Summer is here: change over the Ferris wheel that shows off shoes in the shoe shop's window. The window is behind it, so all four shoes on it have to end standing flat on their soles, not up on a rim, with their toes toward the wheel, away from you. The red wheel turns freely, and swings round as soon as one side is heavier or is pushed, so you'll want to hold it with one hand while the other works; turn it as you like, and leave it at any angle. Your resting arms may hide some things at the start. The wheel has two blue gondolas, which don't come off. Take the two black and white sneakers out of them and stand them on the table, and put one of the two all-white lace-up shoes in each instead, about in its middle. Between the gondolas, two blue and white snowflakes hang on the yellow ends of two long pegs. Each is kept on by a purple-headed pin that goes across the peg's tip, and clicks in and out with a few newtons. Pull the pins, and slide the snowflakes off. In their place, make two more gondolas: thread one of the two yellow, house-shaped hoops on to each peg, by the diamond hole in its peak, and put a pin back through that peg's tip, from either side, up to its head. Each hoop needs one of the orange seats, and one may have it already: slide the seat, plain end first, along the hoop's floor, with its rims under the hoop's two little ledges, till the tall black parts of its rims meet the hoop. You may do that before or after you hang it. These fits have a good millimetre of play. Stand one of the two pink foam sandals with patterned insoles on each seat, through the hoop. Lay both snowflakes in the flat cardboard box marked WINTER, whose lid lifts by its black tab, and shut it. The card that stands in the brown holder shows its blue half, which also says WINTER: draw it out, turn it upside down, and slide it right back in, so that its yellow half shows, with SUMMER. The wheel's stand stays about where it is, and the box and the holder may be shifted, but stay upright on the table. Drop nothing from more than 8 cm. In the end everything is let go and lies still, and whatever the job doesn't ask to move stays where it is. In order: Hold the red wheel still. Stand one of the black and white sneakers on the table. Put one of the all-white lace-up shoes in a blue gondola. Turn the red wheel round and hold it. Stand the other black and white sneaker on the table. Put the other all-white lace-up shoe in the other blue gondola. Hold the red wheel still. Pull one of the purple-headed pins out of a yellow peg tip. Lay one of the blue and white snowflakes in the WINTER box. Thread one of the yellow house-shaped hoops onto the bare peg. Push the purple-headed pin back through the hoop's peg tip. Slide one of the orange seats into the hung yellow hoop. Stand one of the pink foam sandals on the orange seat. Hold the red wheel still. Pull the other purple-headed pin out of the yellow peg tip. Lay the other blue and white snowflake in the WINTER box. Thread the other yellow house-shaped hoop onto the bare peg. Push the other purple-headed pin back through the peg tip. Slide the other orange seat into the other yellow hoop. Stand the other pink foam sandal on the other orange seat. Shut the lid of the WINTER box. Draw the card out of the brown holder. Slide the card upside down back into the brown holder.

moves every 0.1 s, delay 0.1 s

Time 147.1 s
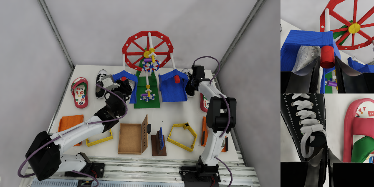C556 R598716413525573563597479486004 L481658379494498600582443504026

R501496501
R500496500
R500497499
R500497499
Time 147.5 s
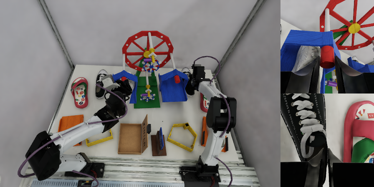C556 R598716414525573564597479485004 L481658379494498600582443504026

R500497499
R500497499
R500497499
R500497499
R500497499
R500497499
R501497499
R501497499
R501497499
R500497499
R500498499
R500501499
R500504499
R500505500
R500508500
R500511500
R500512500
R500513501
R500513503
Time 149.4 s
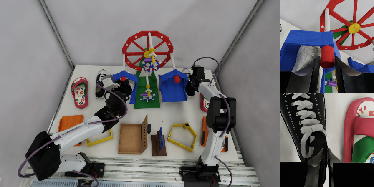C556 R598718413526574563597479486004 L481658379494498600582443504026

R500513504
R500514503
R500516503
R500517503
